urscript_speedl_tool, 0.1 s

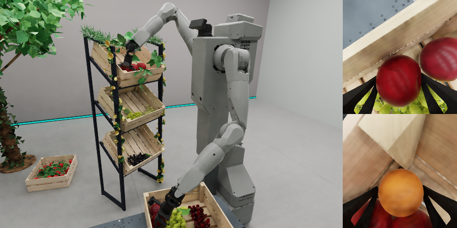R -345 260 1532, -25 96 -12, -96 -26 -7, 89. L -67 919 837, -45 89 2, 25 11 96, 79. Camera 1466, 0 34 94, 100 0 0

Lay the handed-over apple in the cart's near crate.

speedl(in_tool([-0.003, 0.004, 0.002, 0.00, -0.04, 0.02]), a=5) # right
rq_move(58) # right
speedl(in_tool([-0.008, -0.001, 0.017, -0.02, 0.00, -0.02]), a=5) # left
rq_move(0) # left
